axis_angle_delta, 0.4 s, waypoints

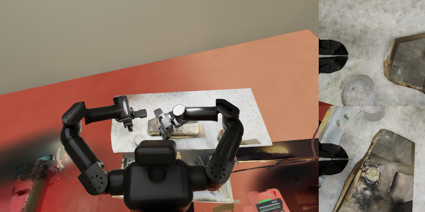R 327 -53 57, 1 0 -100, 40 -92 1, 2. L 417 186 36, 1 0 -100, -98 -19 -1, 1. Camera -156 -21 1214, 54 0 -84, -4 -100 -3

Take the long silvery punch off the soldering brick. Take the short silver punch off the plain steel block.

right position: -1.1 0.3 -4.3; rotation: -0.05 0.88 0.47 0.5; gripper: 0.0
left position: -0.2 0.0 -2.2; rotation: 0.13 0.90 0.42 0.4; gripper: 0.0
